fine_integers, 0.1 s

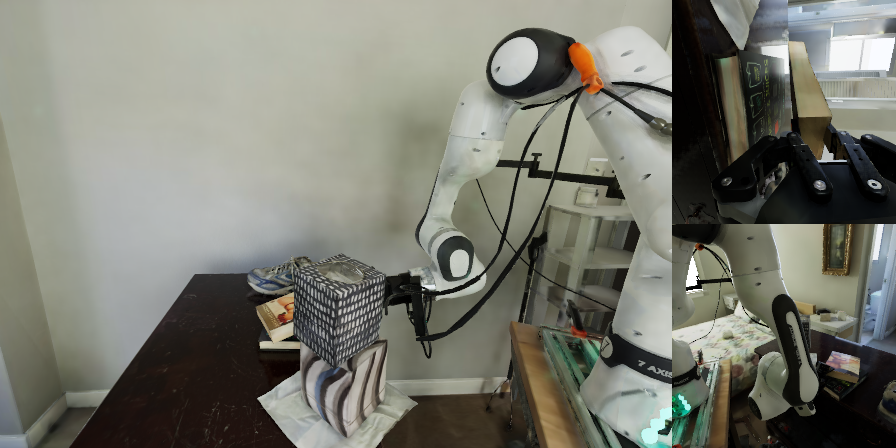R 541 -83 92, 89 42 -20, 19 6 98, 30. Camera 327 574 477, 34 -90 -27, -93 -36 5
54067,-8253,9226,11099,16937,14072,2992

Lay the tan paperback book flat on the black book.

53700,-7874,8759,10923,17164,13681,7098
